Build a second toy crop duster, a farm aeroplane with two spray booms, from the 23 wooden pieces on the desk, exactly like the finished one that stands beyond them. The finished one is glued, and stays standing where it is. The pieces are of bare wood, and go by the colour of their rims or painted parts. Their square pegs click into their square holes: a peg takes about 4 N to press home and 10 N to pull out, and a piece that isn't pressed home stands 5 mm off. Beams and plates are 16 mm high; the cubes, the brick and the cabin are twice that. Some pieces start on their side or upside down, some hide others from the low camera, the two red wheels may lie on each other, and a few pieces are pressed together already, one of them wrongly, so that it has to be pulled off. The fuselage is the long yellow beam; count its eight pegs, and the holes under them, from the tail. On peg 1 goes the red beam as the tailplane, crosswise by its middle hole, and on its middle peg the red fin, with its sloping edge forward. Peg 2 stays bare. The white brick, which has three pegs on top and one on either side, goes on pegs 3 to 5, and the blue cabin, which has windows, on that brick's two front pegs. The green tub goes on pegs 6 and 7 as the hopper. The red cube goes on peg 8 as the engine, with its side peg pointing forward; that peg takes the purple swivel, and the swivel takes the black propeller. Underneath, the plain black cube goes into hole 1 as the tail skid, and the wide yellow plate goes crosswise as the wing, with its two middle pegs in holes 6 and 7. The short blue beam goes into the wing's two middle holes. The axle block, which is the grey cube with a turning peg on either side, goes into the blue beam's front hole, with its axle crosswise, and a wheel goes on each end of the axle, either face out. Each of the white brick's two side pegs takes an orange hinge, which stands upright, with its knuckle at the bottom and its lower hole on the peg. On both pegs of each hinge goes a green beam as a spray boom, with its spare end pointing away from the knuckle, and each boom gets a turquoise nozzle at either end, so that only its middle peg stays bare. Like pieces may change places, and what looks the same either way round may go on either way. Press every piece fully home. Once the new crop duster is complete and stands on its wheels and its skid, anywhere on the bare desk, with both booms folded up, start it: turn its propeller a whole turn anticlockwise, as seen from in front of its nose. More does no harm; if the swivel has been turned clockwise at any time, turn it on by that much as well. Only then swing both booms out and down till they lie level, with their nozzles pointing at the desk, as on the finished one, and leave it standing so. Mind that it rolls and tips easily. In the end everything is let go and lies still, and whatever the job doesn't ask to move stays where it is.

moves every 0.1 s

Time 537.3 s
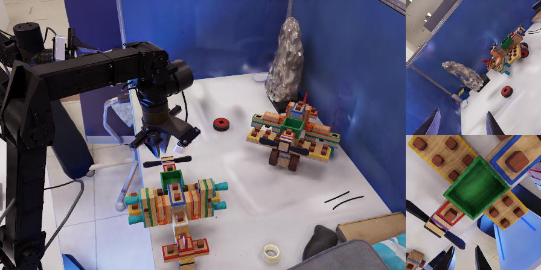C539 R474654421503600500446501416020 L434622483600498497500573432045

R495509529500484496507 L492505512499499504500
R495509532500482496506 L498506501500501503500
R496508528500485497500 L501505498
R496509528500485497506 L501503498
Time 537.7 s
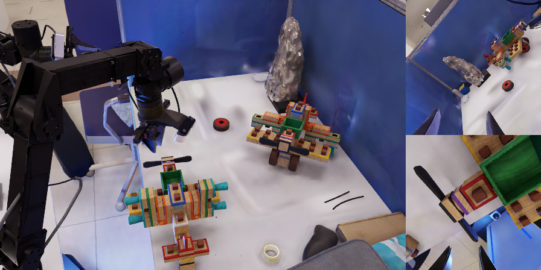C539 R471658432505600500463502407027 L432623485600500498499573432045

R495509531500483496506 L501502499
R496508528500485496500 L500502499
R495508529500484496507
R495509531500483496506
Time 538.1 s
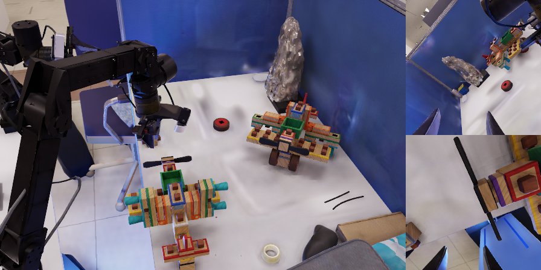C539 R468662442507600500482502402035 L432623485600500498498573432045

R496508527500485496500
R494508529500484497506
R495508532500483496506
R495508527500485497500
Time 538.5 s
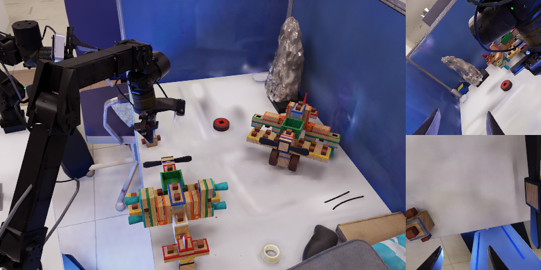C539 R465666453509600501501501400042 L432623485600501497498573432045

R493508527500484497506
R495507528500484497506
R496508526500485497500
R496505515500490498500
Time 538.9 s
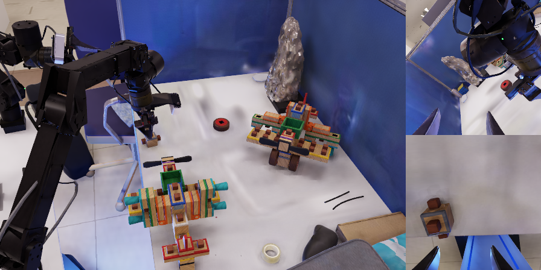C539 R462670462510599503519501402048 L432623485600501497498573432045

R499502512500492498506
R500501514500493498506
R498503514500492498500
R497503510500493498500
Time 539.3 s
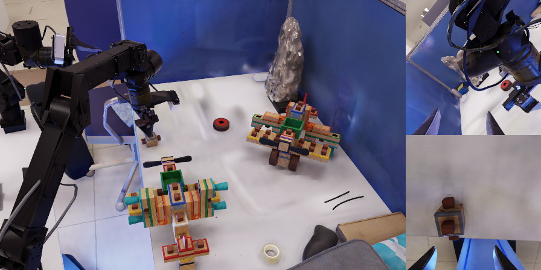C539 R461672467510599503526501403053 L432623485600501497498573432045

R499500509500494498500
R501500509500495498500
R500501508500495498500
R499501507500495498500
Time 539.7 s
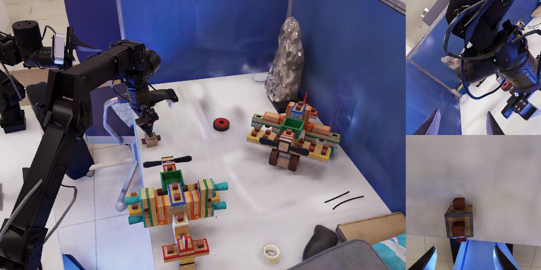C539 R460673470511599504532500405053 L432623485600501497498573432045

R500500508500496498500
R501499505500497498500
R501499502
R502498501
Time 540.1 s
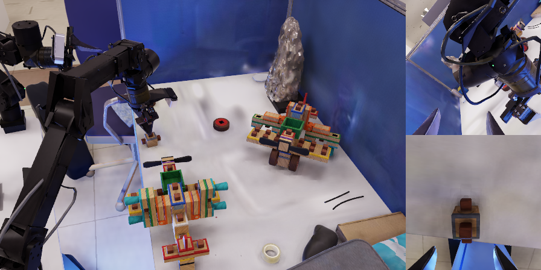C539 R460673471511599504535500406053 L432623485600501497498573432045

R502498501
R502498501
R502498501
R501498501
R501498501
R501498501
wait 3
R502510501
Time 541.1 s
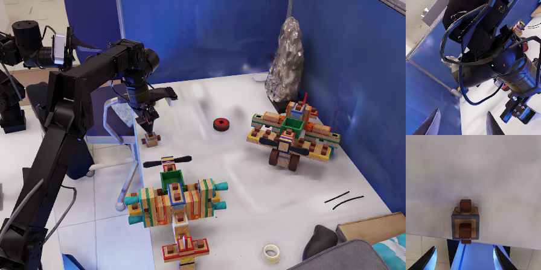C539 R460674471512599504536499407053 L432623485600501497498573432045

R503519502
R503519502
R503516502
R503516501
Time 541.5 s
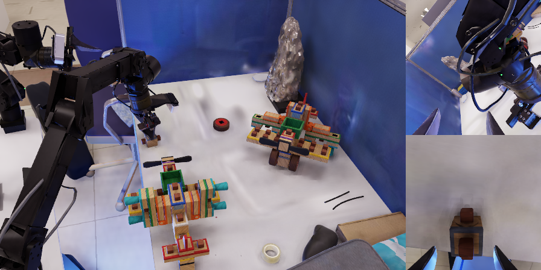C539 R461679472513599505536500407053 L432623485600501497498573432045

R502515500
R502513500
R501512500
R501511499
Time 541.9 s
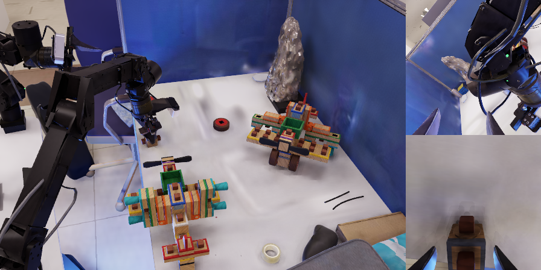C539 R461683472513599505536500407053 L432623485600501497498573432045

R502511499
R502511499
R501509499
R501506499500500501493
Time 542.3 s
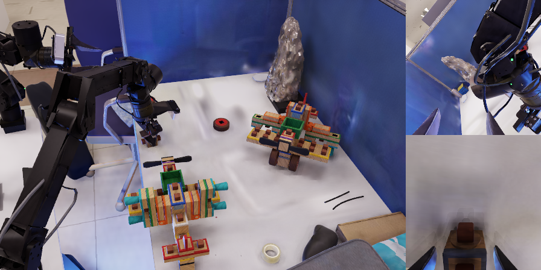C539 R462685472513599505536500407053 L432623485600501497498573432045

R500504499500500501493
R500503499500500501495
R499503499
R499502499
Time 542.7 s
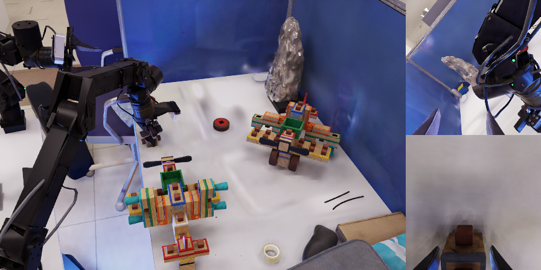C539 R462686472513599505536500407047 L432623485600501497498573432045

hold
R500500500500501501460
R500500500500500500460
R500500499500500500468
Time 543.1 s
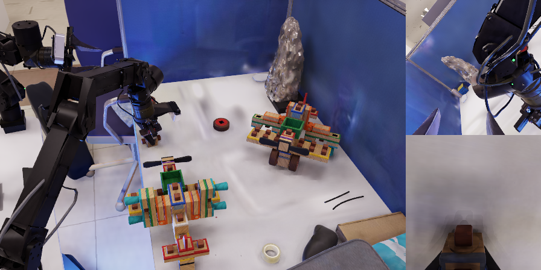C539 R462686472512599505536501407031 L432623485600501497498573432045

R499501499499500500470
R499500500500500500470
R500500500500500500470
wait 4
R500485499 L505510509498500508500
R500470499 L509521517497499516500
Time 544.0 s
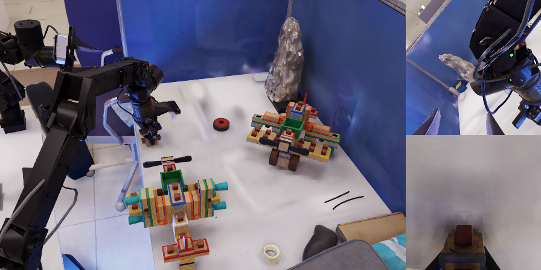C539 R462684472512599505536500407031 L433625487600506498494572431045

R500475499 L506517512497500513500
R502478487500501499490 L505517510497501512506
R504478476501501498490 L507516513496501513506
R506475478502501497490 L507515513497500513500
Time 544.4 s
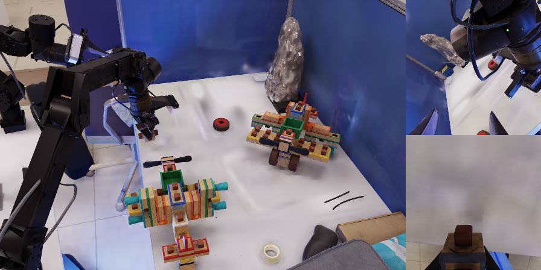C539 R461676467512599505535500406031 L436632492597524498482567428050

R512478477504502495490 L505515510497501513500
R511485470503502495490 L506516511497501513500
R511486466503502495490 L506517514497500513500
R510488480504501496490 L504511508498500508500
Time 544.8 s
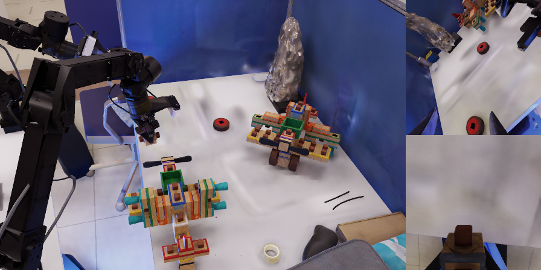C539 R464670455516598507532502405031 L438639497592539498472561426050

R507493494502500497490 L505513511497500511507
R503498501 L509518516496500516507
R502498501 L510525521496500520507
R502498501 L508528520496501521500
